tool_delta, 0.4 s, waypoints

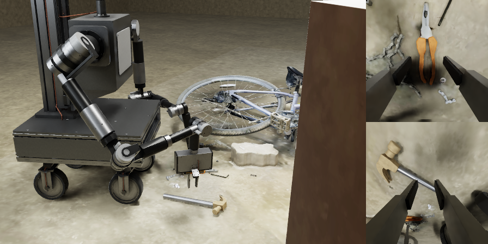R 41 840 1524, -2 99 10, -97 1 -24, 26. L 68 901 1892, 21 98 -1, -1 -1 -100, 51. Camera 970, 0 34 94, 100 0 0

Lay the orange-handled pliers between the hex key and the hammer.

R504501501499500501501 L496500537497500498501
